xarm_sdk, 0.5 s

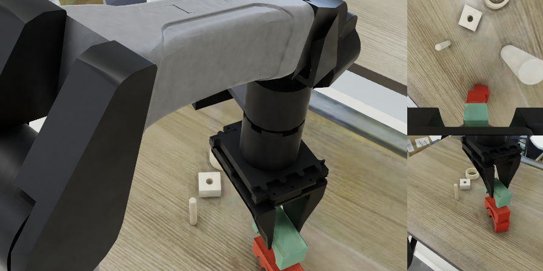R 254 -56 94, -4 0 -100, 89 -46 -4, 27. Camera -40 -176 610, 52 39 -76, 60 -80 0
arm.set_servo_cartesian([253.8, -55.5, 93.8, -177.9, 1.1, 62.7])
arm.set_gripper_position(308)

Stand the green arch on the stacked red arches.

arm.set_servo_cartesian([251.9, -60.2, 99.9, -179.2, 0.7, 61.9])
arm.set_gripper_position(181)
